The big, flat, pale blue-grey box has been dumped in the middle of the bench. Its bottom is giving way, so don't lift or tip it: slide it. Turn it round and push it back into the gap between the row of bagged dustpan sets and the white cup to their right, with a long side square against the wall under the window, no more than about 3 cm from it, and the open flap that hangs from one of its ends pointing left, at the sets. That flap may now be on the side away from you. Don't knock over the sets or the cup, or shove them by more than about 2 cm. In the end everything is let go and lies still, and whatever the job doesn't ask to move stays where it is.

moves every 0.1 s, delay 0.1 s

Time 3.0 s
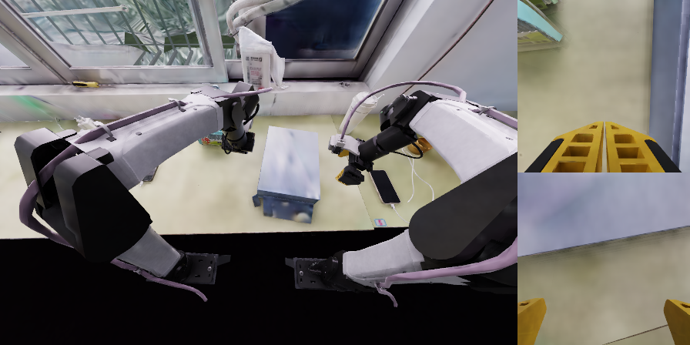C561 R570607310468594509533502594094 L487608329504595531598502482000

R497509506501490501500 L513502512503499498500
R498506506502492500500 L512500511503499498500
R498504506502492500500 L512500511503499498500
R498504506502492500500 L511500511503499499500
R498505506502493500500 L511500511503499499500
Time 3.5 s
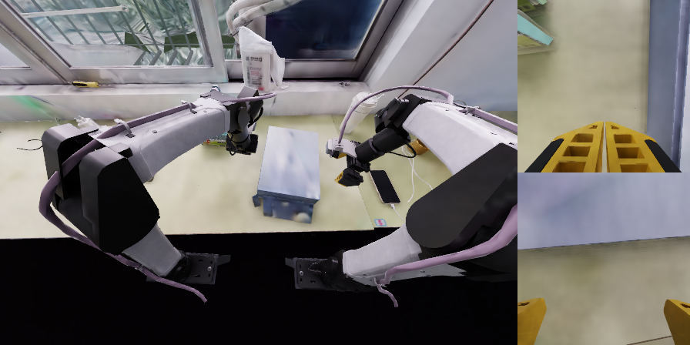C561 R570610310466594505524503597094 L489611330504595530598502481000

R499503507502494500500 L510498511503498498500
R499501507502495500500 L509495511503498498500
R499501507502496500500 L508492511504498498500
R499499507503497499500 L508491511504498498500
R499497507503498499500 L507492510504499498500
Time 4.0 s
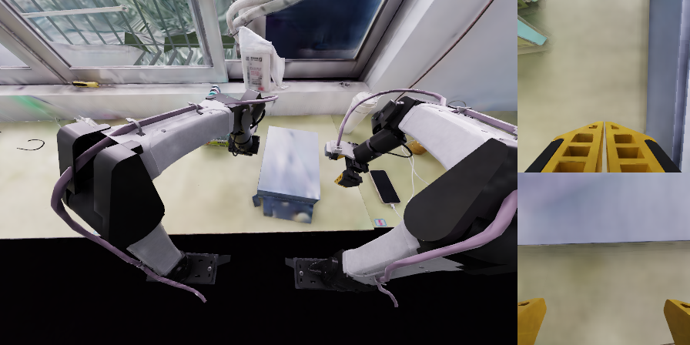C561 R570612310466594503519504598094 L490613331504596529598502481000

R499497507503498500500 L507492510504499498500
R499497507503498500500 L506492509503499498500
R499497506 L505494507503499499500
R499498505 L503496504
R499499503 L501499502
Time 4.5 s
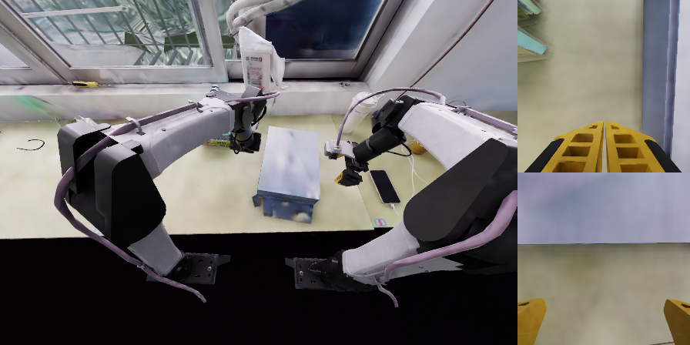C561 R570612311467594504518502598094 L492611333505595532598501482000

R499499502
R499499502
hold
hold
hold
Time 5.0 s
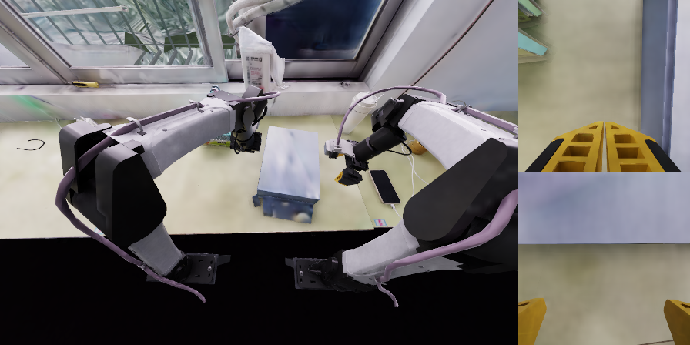C561 R570611312467594505517501598094 L492611333505594532598501482000

hold
R498515500500501501500 L505514501
R497530501 L510528502
R496529495497502501500 L508529497
R487531489493502502500 L508534488494500502500
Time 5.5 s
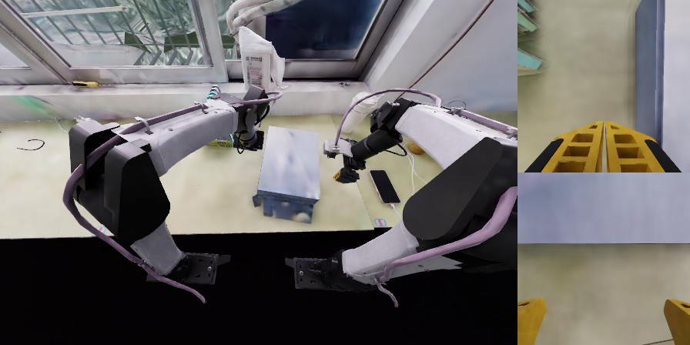C561 R570615315468594509517496598094 L495613336507593537598499482000

R482529492495502501500 L510535486495500502500
R477524493495502501500 L515529486496500502500
R475519490494503502500 L516525484495500503500
R478511492494504502500 L514517486496499503500
R480508492495504501500 L514511489497499501500
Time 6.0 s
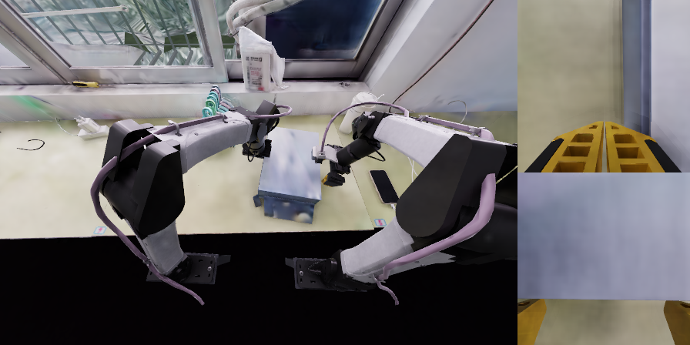C561 R563623316467594508516497599094 L502621334506593535598501482000

R490506488496507501500 L517507493498503500500
R494506482496509502500 L522507495499508498500
R497503475496514504500 L531506496499514497500
R501499472498519504500 L540505497499520496500
R503497471499522504500 L546505498499524496500
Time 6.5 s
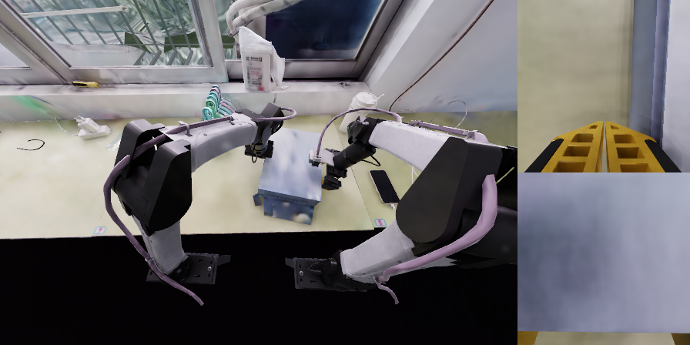C561 R563626313470595507523500597094 L503623337502592538598506480000

R502496472499523504500 L548505496499526495500
R501496473499523505500 L548505495499527494500
R500496475499523505500 L548505493498528494500
R499497477499523505500 L548505492497528494500
R498498478499524504500 L548506492497528494500
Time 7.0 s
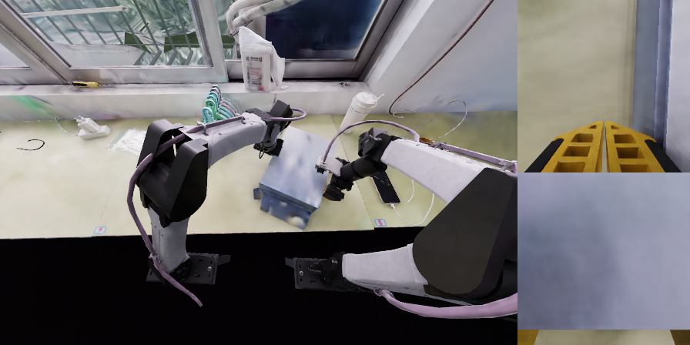C561 R566625304473595515546499589094 L514623342512590541591507459000

R496499480499524504500 L547506492497528494500
R495499481499525504500 L547506491497529494500
R494499483499525504500 L547506491497529493500
R493499485499526504500 L546506490497530493500
R490500488500526504500 L544506490497530493500
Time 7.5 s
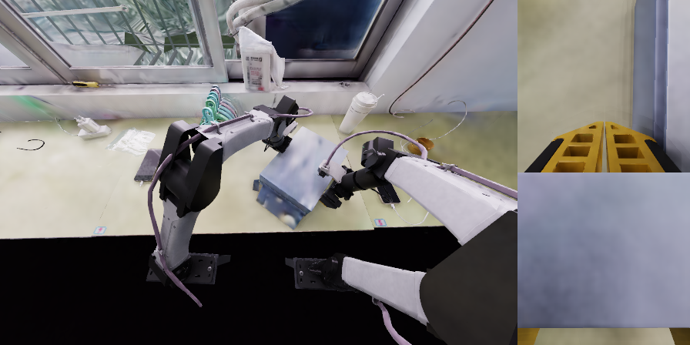C561 R566625297477595521566499576094 L524623347524589540578507438000

R488500490500526503500 L542506490496529494500
R485500493500526503500 L539507490495529494500
R484499496500526504500 L536508490495529494500
R482499499500526504500 L532509491494528493500
R482500501500525504500 L530509490494528493500
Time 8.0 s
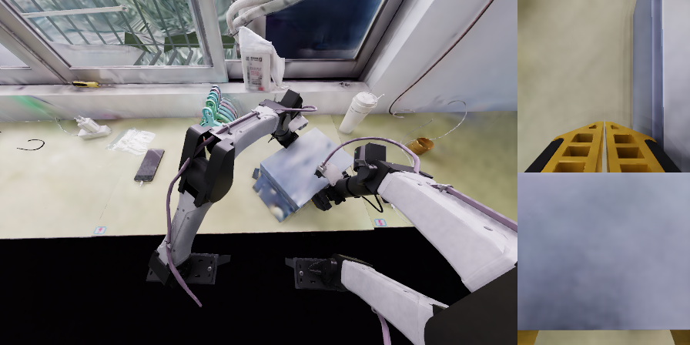C561 R561626295483595526582499558094 L534623354536587535560508420000

R484499505502522504500 L518502495495522492500
R487499507503520504500 L507493500496516490500
R492499506503516503500 L501491499495512491500
R494498509503516502500 L496481501496506491500
R494500510503515501500 L493474504497501492500
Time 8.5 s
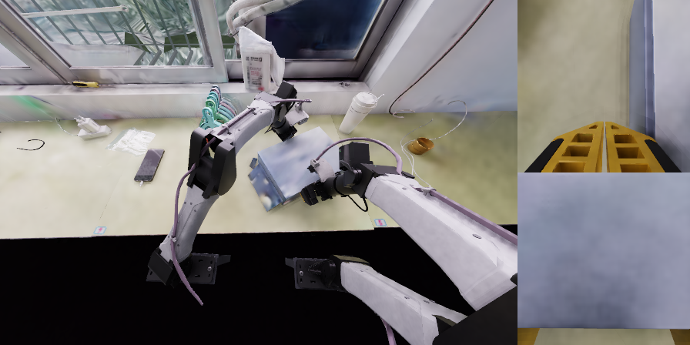C561 R554625299485594531591501542094 L535619359547583530548504412000

R492501512502515500500 L489469507497498493500
R497502508501513500500 L493476504497499494500
R497503512500514500500 L488478498497496495540
R495500522502514499500 L480481489495493498540
R492499527502514499500 L476476484494492499540
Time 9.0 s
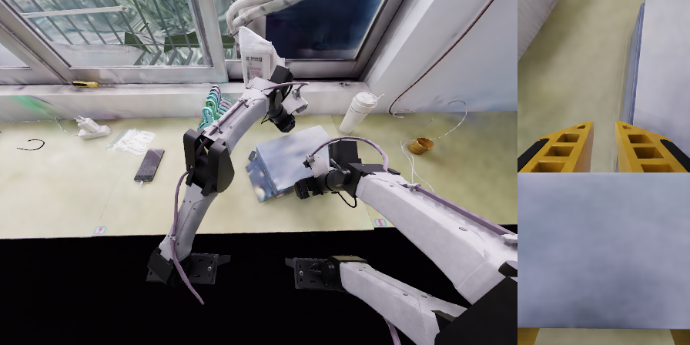C561 R550626303486593534594502534094 L532611361549582531551502414027

R493496533503515499500 L471457483499490498540
R494495538504516499500 L467448481501489498540
R494495539505516498500 L465452481501489498526
R496495540505515498500 L463461480500488499510
R498495540505515498500 L461471477498488500500
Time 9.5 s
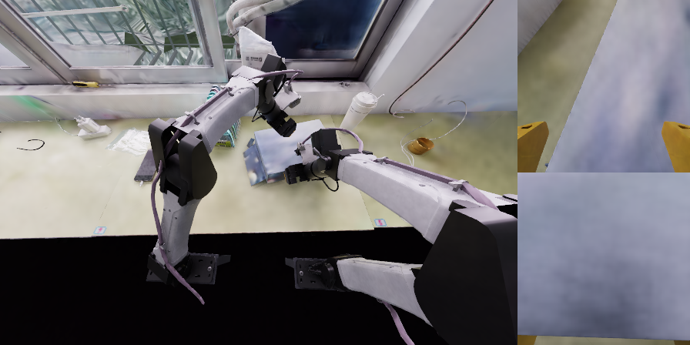C561 R543627316488592538597503524094 L523600355545583534560500420092

R500495539505514498500 L462477477498488500500
R501495540505513498500 L462476476499488500500
R502495542505512498500 L460475474499488500500
R503495541505511498500 L461476474499489500500
R503494541506510498500 L460478473499489499500
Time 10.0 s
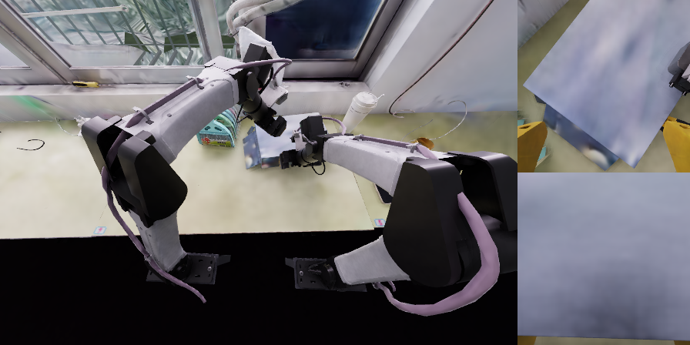C561 R540627331492591541599502514094 L510591347538584539571500430093

R504494541506509498500 L459482470498488500500
R504494539505508498500 L461486470498489500500
R506495536505507498500 L461487469498488501500
R507495533505507497500 L460489468497488501500
R508496529505506497500 L462491469497489501500
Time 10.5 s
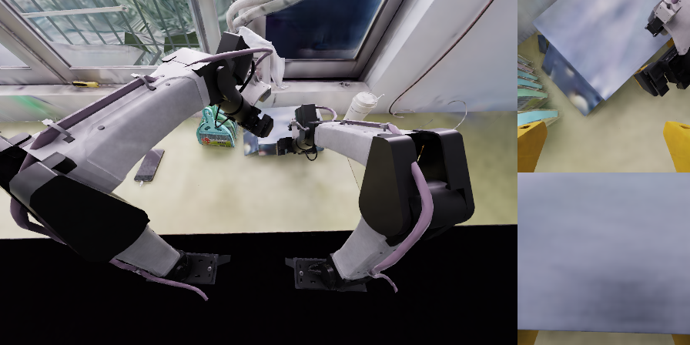C561 R538627347494589546600503509094 L495584337532584544581500441093

R509496521504506497500 L471494477497492500500
R510496517503505498500 L475497478497493500500
R510496515503505498500 L477500478497494501500
R510496515503505498500 L477501477497494501500
R509497512503505498500 L479498480498495500500
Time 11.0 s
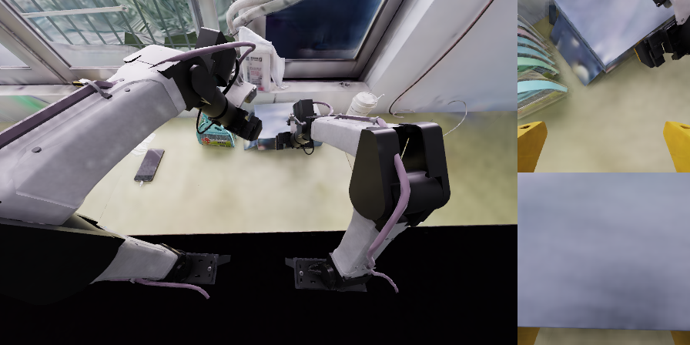C561 R538627353494588548600502508094 L488581331528584546585500448093

R510496511503505498500 L481499482498495500500
R510496510503505498500 L483501483497496500500
R510496511503505498500 L485503483497496501500
R510496512503505498500 L485503484497497501500
R511496513503505498500 L485502484497497501500
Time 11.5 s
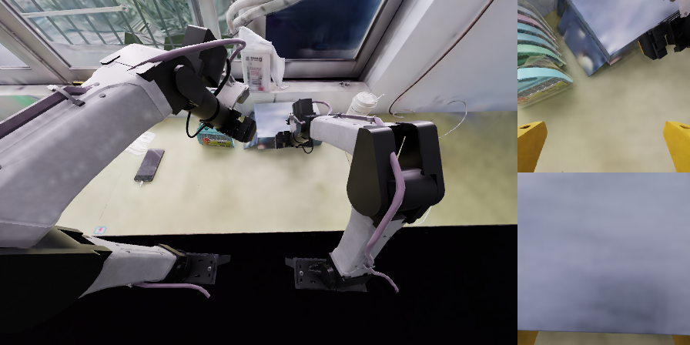C561 R538627354494588548600502508094 L484579328526584547588501452093

R511495513504505498500 L486502485497497500500
R511495512504505498500 L488503486497497500500
R511494512504505498500 L490504488497498500500
R511494512504505498500 L492505488
R511494512504505498500 L492505489
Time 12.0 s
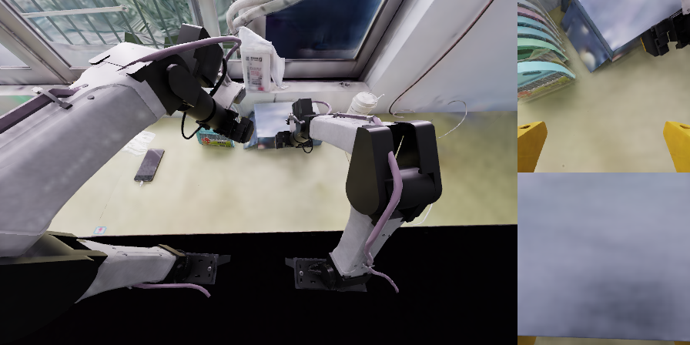C561 R538628355494588547600502508094 L482579327524585548589501454093

R511494512504505498500 L492505489
R511494512504505498500 L492505489
R511494512504505498500 L494502492
R511494512504505498500 L497500495
R511494512504505498500 L499500497
R511494512504505498500 L500502499
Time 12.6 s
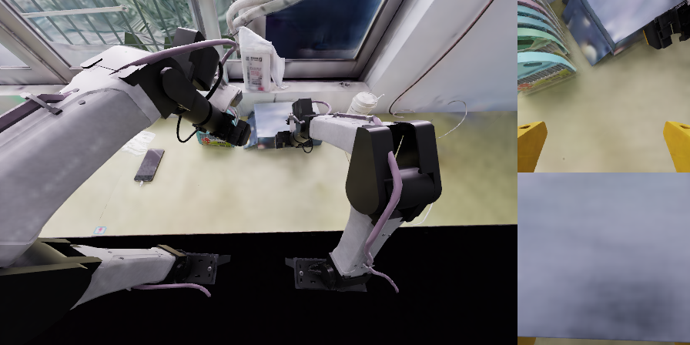C561 R538628355494588547600502508094 L480579325523585546589500455093

R511494512504505498500
R511494511504505498500
R511494511504505498500
R511494512504505498500
R513487498505505498500
R514480485506506498500
R516475472507506498500
R515475475505506498500
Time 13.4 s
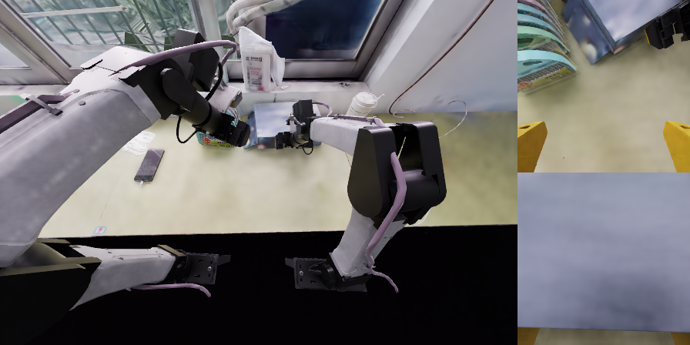C561 R538626351494587549600502508094 L480580325523586546589500455093

R516461473506506498500
R516454466506507498500
R518442461506507498500
R518433466507508498500
R516431472508507498500
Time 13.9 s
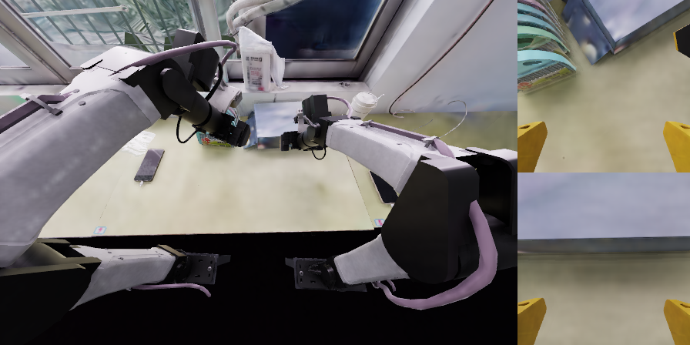C561 R541611340495584554600502506094 L480580325523586546589500455093

R515432477507507498500
R512448490508506498500
R509464498508506499500
R508483498505505498500
R508490497502505498500
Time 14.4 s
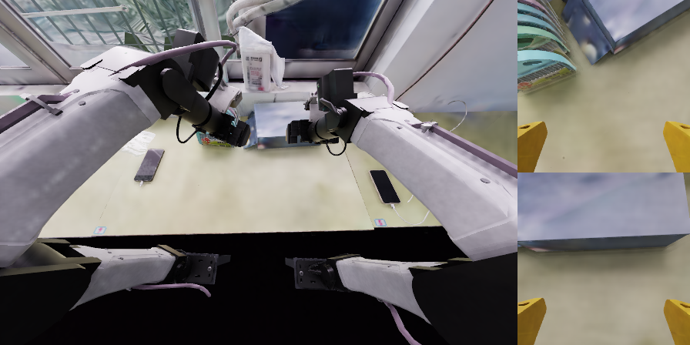C561 R543593334497581558600501503094 L480580325523586546589500455093

R508490497502505498500
R508490498503505498500
R507489499504504499500
R505490499503503499500
R503494500
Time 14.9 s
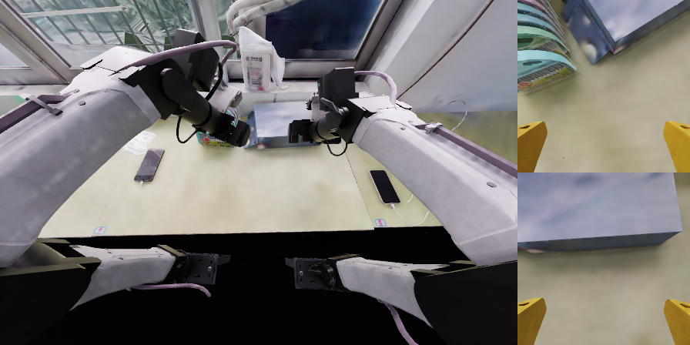C561 R544592333500581559600500500094 L480580325523586546589500455093

R501499500
hold
hold
hold
hold
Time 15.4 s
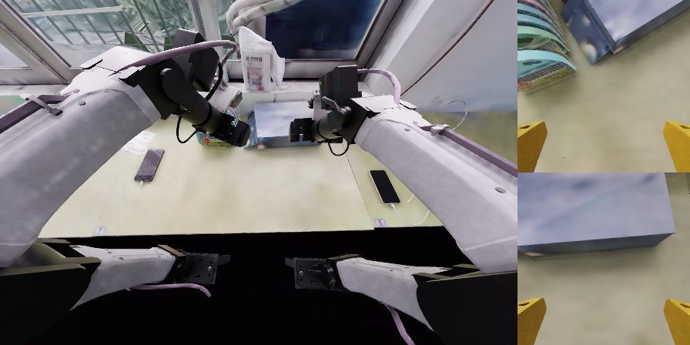C561 R545591333502580560600499498094 L480580325523586546589500455093

hold
hold
hold
hold
hold
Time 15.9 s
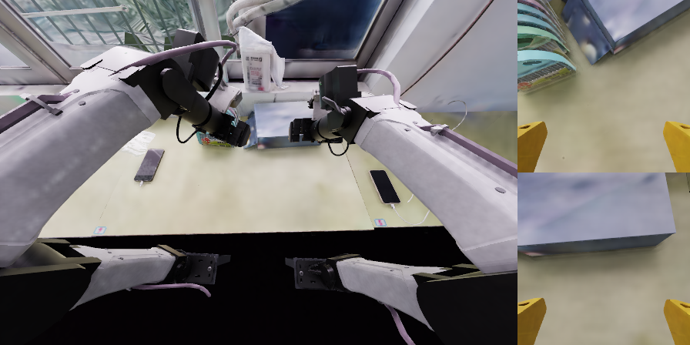C561 R545591333501580560600499499094 L480580325523586546589500455093

hold
hold
hold
hold
hold
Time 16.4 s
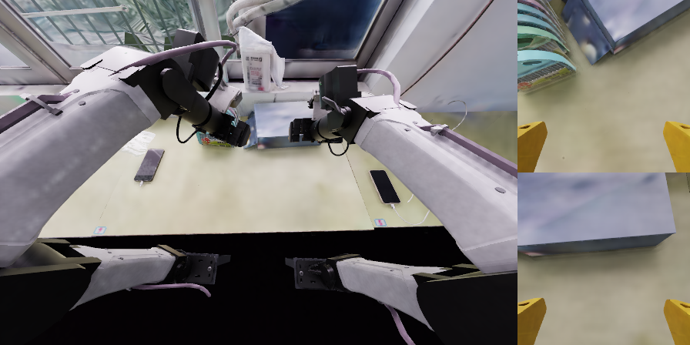C561 R545591333501580560600499499094 L480580325523586546589500455093

done
